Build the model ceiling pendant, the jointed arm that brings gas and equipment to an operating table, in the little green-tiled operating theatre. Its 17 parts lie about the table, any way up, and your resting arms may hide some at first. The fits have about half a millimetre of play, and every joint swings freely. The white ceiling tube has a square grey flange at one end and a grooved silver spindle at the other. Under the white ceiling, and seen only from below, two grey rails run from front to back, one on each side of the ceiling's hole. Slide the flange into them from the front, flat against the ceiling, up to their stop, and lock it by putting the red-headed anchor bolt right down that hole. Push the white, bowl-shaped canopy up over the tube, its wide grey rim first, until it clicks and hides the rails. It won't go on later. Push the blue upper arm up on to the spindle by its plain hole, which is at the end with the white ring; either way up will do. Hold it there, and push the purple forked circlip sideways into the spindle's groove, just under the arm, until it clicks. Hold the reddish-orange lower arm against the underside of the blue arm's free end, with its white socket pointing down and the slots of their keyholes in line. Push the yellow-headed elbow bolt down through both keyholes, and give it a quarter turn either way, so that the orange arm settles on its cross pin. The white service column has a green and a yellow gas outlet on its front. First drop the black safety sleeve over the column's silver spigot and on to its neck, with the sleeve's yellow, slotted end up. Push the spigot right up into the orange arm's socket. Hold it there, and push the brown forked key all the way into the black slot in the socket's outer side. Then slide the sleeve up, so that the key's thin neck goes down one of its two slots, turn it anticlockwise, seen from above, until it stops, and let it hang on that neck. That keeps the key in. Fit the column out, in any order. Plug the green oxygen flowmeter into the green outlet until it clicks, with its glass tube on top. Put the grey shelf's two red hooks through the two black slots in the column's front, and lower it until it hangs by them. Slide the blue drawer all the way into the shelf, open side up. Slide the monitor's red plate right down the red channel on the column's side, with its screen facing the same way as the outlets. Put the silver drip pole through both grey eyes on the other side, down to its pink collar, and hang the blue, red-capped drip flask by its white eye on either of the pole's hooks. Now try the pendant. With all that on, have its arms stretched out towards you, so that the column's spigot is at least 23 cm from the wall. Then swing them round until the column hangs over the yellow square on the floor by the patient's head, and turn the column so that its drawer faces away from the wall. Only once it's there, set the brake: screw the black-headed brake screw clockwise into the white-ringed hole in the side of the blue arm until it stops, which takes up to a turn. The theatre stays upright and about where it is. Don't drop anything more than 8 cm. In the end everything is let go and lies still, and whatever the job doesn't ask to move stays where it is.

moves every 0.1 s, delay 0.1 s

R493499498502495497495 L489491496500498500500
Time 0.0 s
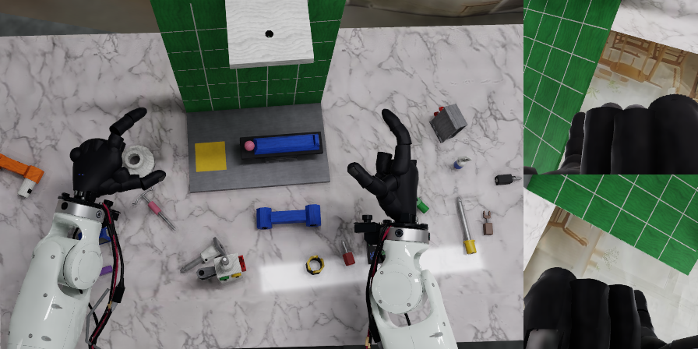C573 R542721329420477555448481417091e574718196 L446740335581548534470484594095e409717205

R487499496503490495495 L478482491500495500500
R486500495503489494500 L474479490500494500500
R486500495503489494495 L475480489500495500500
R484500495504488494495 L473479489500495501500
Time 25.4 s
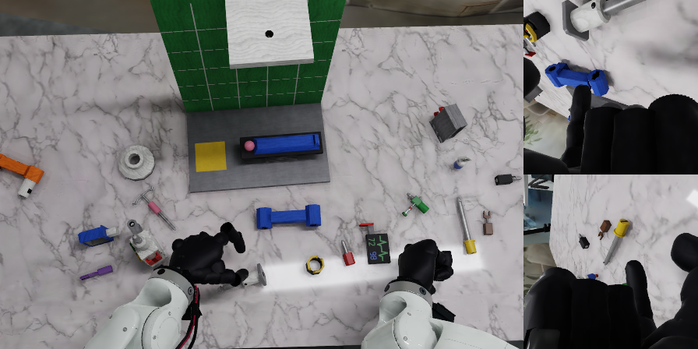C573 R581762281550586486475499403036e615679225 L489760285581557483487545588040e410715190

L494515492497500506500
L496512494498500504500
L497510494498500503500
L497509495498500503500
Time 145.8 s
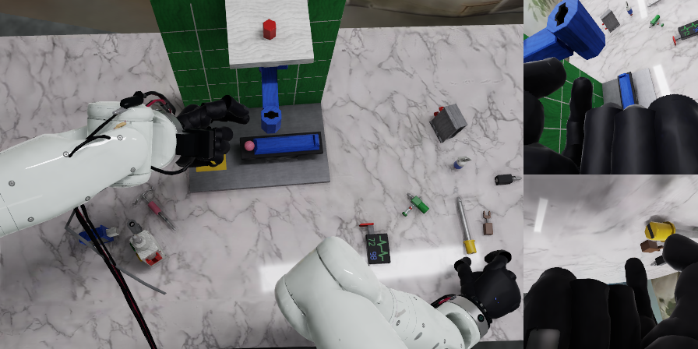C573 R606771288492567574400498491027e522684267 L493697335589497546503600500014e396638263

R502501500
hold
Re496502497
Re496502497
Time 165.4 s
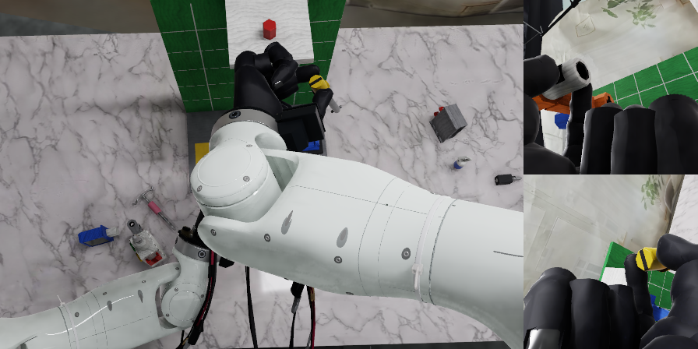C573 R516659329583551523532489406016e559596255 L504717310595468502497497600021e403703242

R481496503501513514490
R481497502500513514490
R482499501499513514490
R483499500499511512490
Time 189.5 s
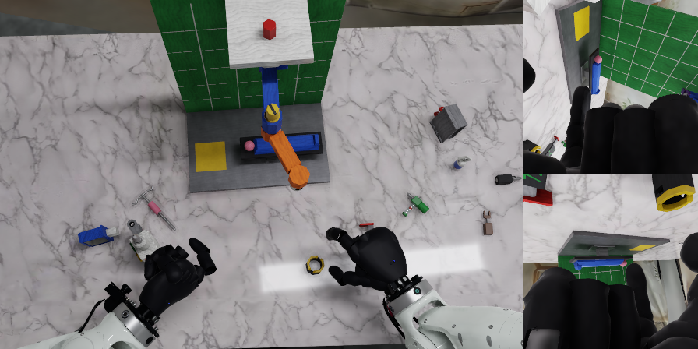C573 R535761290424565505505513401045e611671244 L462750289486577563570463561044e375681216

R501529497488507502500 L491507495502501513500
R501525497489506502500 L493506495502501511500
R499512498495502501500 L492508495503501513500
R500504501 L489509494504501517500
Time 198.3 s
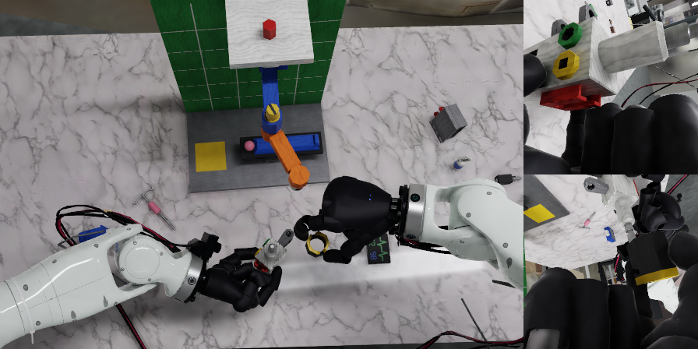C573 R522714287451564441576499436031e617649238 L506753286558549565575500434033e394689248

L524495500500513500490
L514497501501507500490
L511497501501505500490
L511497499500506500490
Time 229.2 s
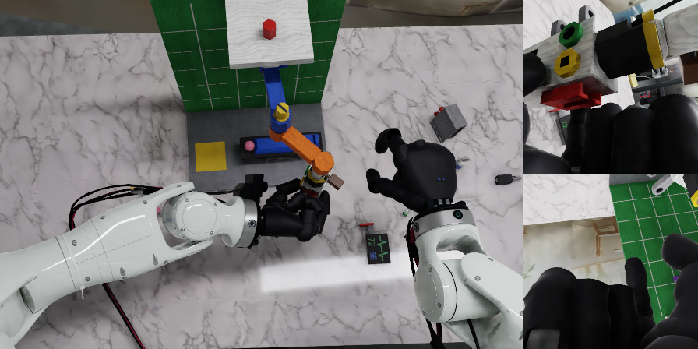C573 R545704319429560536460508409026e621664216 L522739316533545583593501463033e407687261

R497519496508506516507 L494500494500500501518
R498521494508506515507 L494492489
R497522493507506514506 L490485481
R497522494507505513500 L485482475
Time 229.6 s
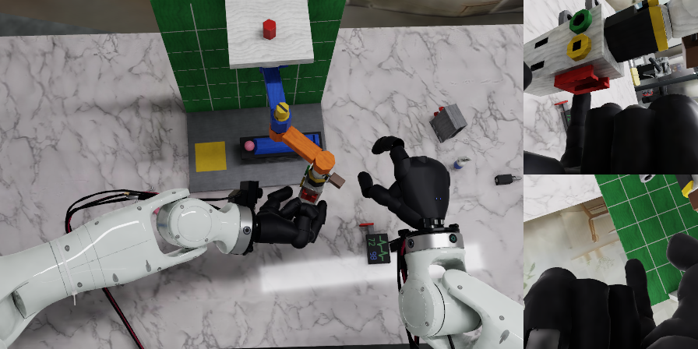C573 R544710317421538549451510413032e618673214 L519739311532546583593503463047e403686259

R498517495505504509500 L487485481
R499517495505504509500 L480491490e480486492
R497516495507504511500 L470494495e476483489
R497518495504504509500 L471495499
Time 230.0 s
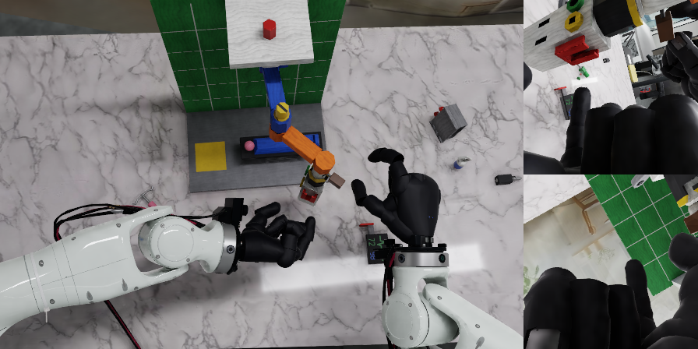C573 R542715315420520556445510417033e614685211 L510736305532546583593502463047e395682254

R496517496505504509506 L471495500
R495515496507504511506 L468494500
R495516495505503509500 L470495502
R493516496506504510500 L485495502
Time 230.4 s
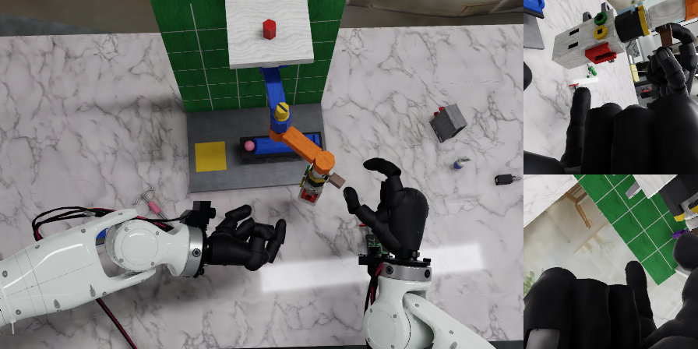C573 R541720314421504561439508421038e606696209 L498736304532546583593502463047e388678249

R490516496508505513500 L496495502
R486518497508506514500 L501495501
R486513499508505512500 L501495502
R488509500506503509500 L501495502
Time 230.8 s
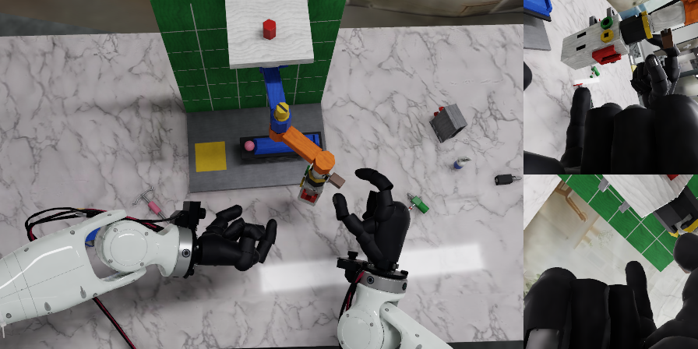C573 R536725312427481566432505427038e596706207 L497736304532546583593502463047e386677248

R491506501504503506500e475517494 L501495502
R491503501503502505500e476516492 L501496501
R493503501502502505500 L500498501
R493503502503502504500
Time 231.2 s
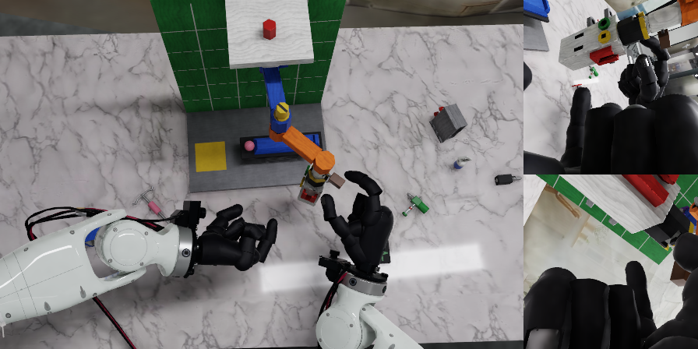C573 R533726313431472567430503429038e587713206 L498735304532546583593502463047e386677248

R492502502503502504500
R491502502503501504500e478511495
R493501501502501503500e479509492
R499503501
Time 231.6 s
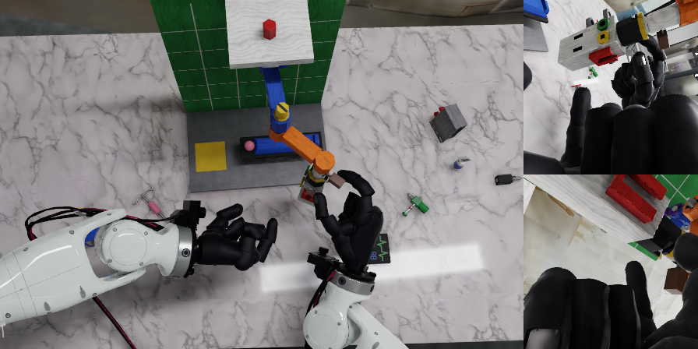C573 R530726313434465567428501430038e581716205 L498735304532545583593502463047e386677248

hold
hold
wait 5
R495501504
R491501507499499500500
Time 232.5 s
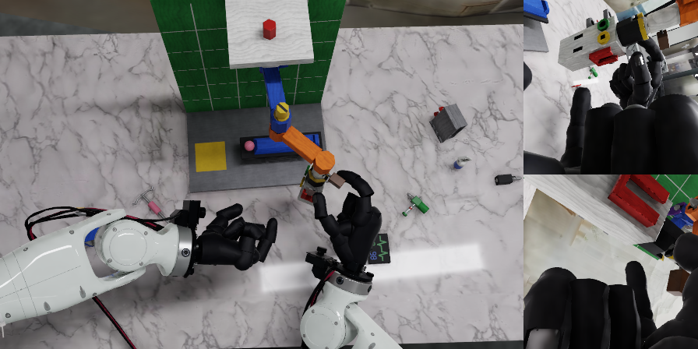C573 R529727314435465567428501431038e578717204 L498735304532545583593502463047e386677248

R490500508
R493501507e489504499
R494501506e488504497
R497501505499500501500
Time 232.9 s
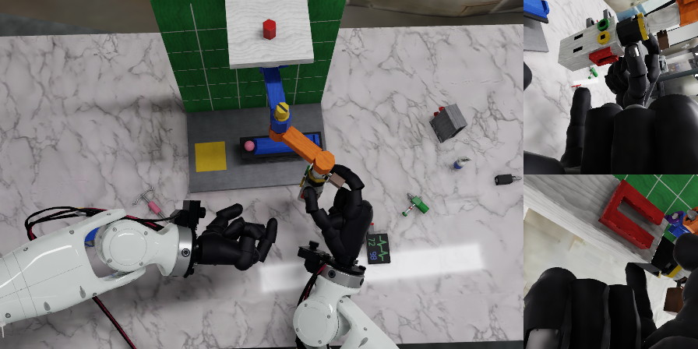C573 R526727316434465567429501430038e575719205 L498735304532545583593502463047e386677248

R496501505
R495501505
R496501504
R498501502499500500460
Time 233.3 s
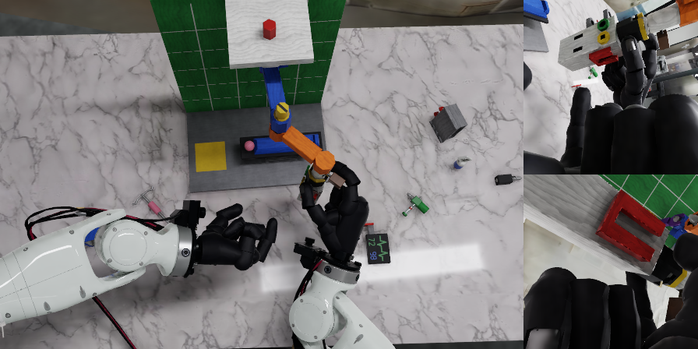C573 R524727318434465567429500430038e573719206 L498735304532545583593502463047e386677248

R499500501499500500460
R500500500499500500475
R500500500500500500475
R500500500500500500475
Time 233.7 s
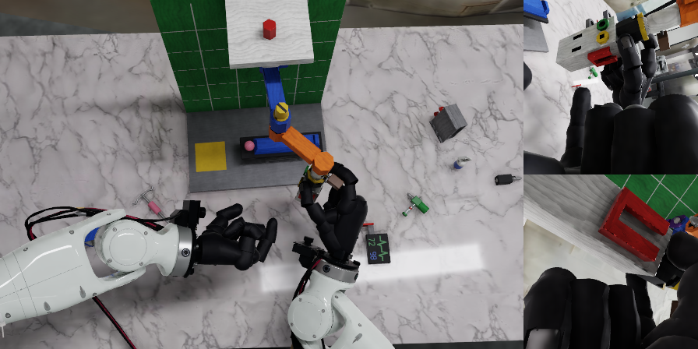C573 R524727318434466567429499430030e573719206 L498735304532545583593502463047e386677248

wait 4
R500496500501500500490
R500491500502499500490
R501489500
R500491500
R500492500
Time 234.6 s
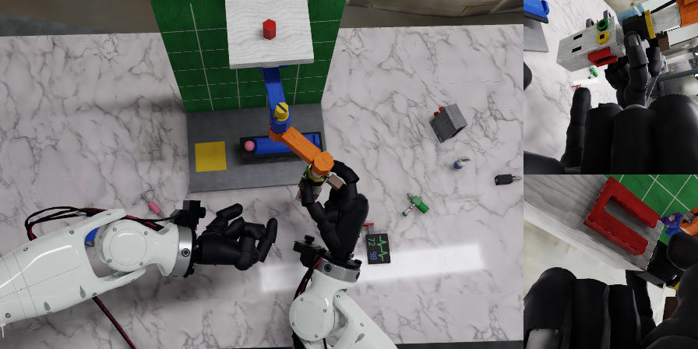C573 R524724318433465566430501429030e574719206 L498735304532545583593502463047e386677248

R501493500
R501492500e497500494
R501492500e497501494
R501495500
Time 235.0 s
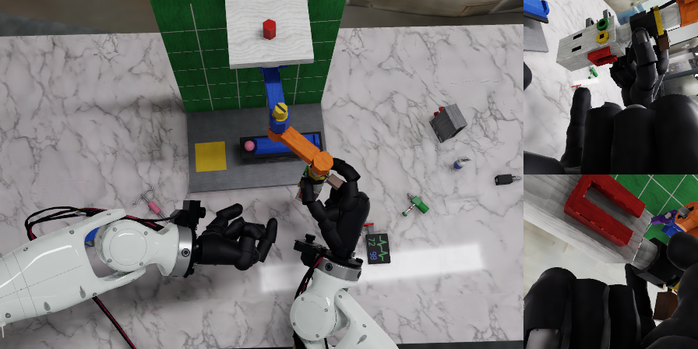C573 R524721318433465566430500429030e574719205 L498735304532545583593502463047e386677248

R501498500
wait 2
R500498500
R500496500
R500494500501499500490
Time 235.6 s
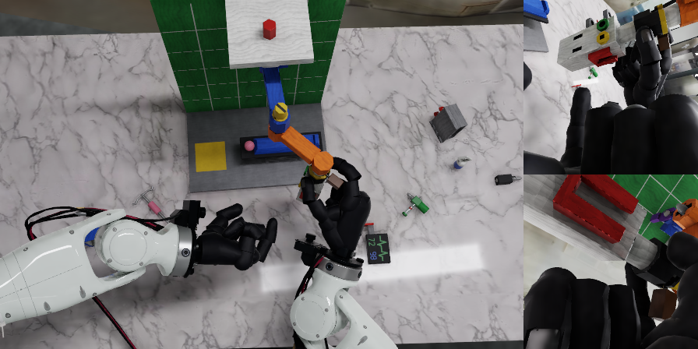C573 R524720318434465566430500429030e574719204 L498735304532545583593502463047e386677248

R501495500
R501497500501493500490
R500499500501487500490
R502499500501485499490
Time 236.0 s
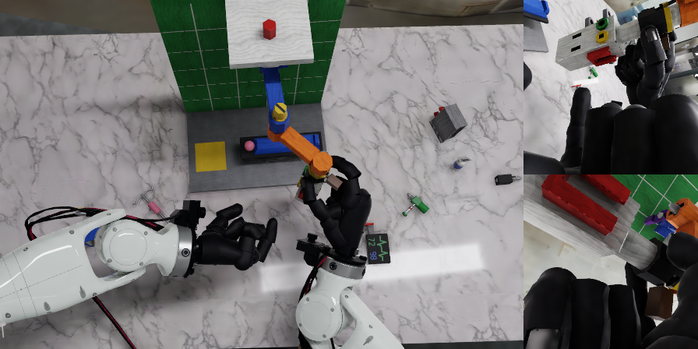C573 R524720318427464558437501422030e578717205 L498735304532545583593502463047e386677248

R502498501501485499490
R502498501501485500490
R501498501501485500490
R502500501501485499490
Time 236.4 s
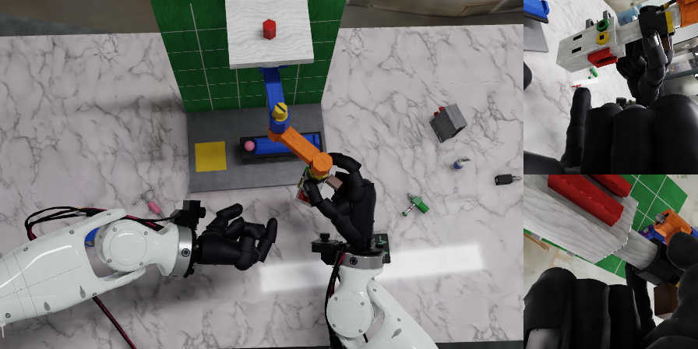C573 R524719318416464541456502410030e587713207 L498735304532545583593502463047e386677248

R502500502501485499490
R502500502501485499490
R501500501501485499490
R501500501501485499490
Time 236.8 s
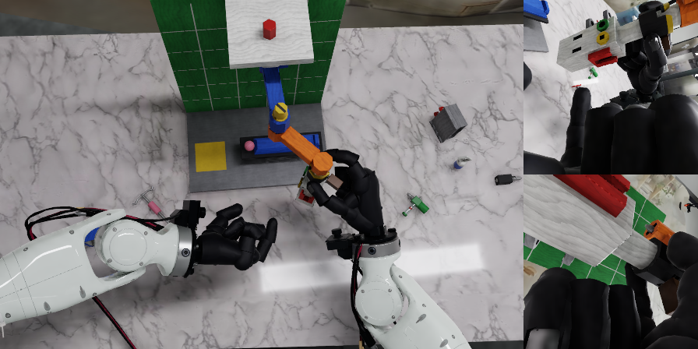C573 R524719318409464520477503403030e593709212 L498735304532545583593502463047e386677248

R501500502501485499490
R501500502501486499490
R502500502501487499490
R501500502501487499490
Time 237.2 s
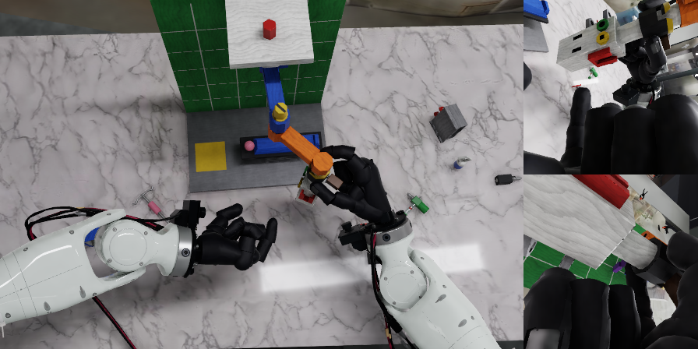C573 R524719318407464501498504400030e596706218 L498735304532545583593502463047e386677248

R501500502501487499490
R501500502500492499490
hold
hold
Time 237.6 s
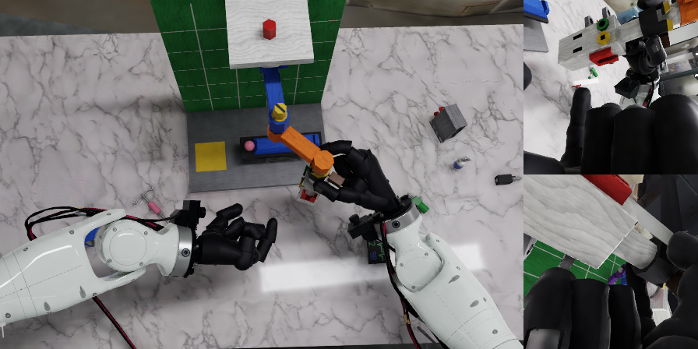C573 R524719319407465490509504401030e597704222 L498735304532545583593502463047e386677248

hold
hold
R500502499500501500490
R500504500
R500504500
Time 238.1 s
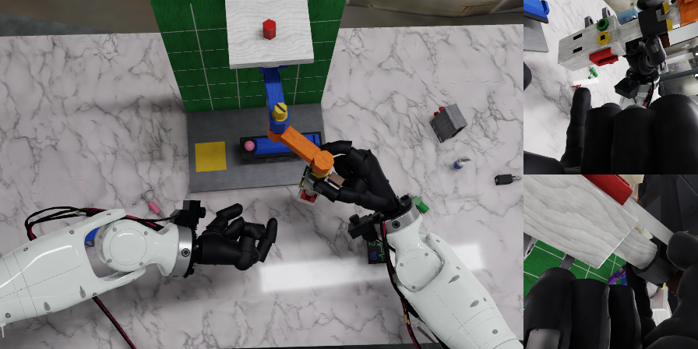C573 R524720319407465490509504400030e597704222 L498735304532545583593502463047e386677248

hold
hold
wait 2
R500500500500501500517
R500500500500501500517
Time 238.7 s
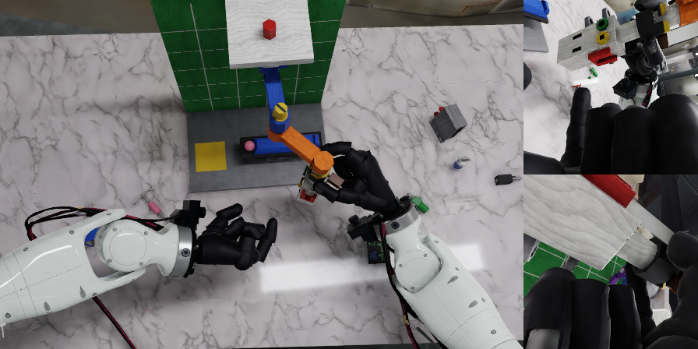C573 R524720319407465491508505400030e597705222 L498735304532545583593502463047e386677248

R500500500499500500514
hold
hold
hold
